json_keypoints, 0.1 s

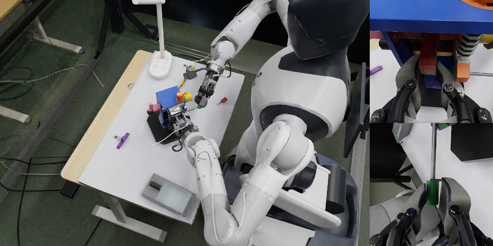R 332 -41 128, 8 86 -51, 50 -48 -72, 16. L 411 80 183, 73 -64 -23, -66 -75 0, 12. Camera 110 743 1244, 19 -51 -84, -94 -35 0
{"right": {"points": [322.0, -143.9, 189.6, 322.6, -32.6, 141.3, 340.7, -49.8, 115.3]}, "left": {"points": [323.2, 156.9, 211.2, 400.3, 67.9, 183.1, 421.6, 92.2, 183.1]}}

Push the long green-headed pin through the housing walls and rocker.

{"right": {"points": [324.2, -141.7, 189.7, 329.0, -34.3, 135.5, 339.1, -43.9, 121.0]}, "left": {"points": [323.1, 156.8, 211.3, 404.3, 72.4, 182.9, 417.4, 87.5, 182.9]}}
